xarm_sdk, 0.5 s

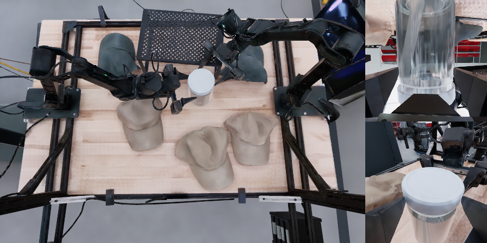R 59 -119 144, -63 70 -35, 75 66 -3, 78. L 27 -56 109, 18 -94 -30, 98 19 0, 79. Camera -295 -22 927, 23 0 -97, -1 -100 0
right.set_servo_cartesian([59.2, -119.5, 144.5, -175.8, -69.7, 127.6])
right.set_gripper_position(832)
left.set_servo_cartesian([27.4, -55.9, 108.8, 179.6, 72.8, 100.7])
left.set_gripper_position(844)

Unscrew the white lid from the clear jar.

right.set_servo_cartesian([60.7, -116.8, 147.7, -176.2, -69.2, 131.5])
right.set_gripper_position(710)
left.set_servo_cartesian([26.9, -50.6, 109.2, 179.5, 72.8, 101.1])
left.set_gripper_position(850)
